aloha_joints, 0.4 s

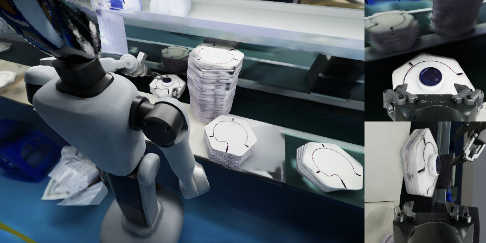R joints -69 72 -4 117 -84 -23 -38, 519 -45 109, 90 22 -37, 36 9 93, 71. L joints 8 -39 44 -105 -98 32 -42, 617 110 137, 70 -25 -67, -33 -94 0, 101. Camera -290 -377 833, 62 23 -75, 34 -94 0
[0.133, -0.681, 0.773, -1.832, -1.706, 0.553, -0.737, 0.99, -1.207, 1.265, -0.068, 2.043, -1.467, -0.394, -0.666, 0.69]

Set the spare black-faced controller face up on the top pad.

[0.035, -0.591, 0.799, -1.968, -1.828, 0.563, -0.805, 1.00, -1.207, 1.265, -0.068, 2.043, -1.467, -0.394, -0.666, 0.69]
